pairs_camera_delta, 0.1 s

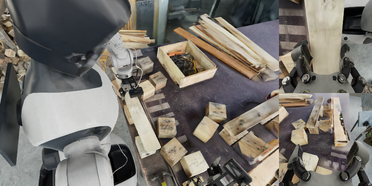R 334 279 555, 81 -26 52, 54 66 -51, 120. L -46 37 895, 17 85 50, -93 31 -20, 80. Camera 853, 1 -60 -80

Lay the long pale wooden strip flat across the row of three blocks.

L: position x=-1 y=+10 z=+7 rotation rx=-0.1 ry=-0.1 rz=-0.1 grip=-25
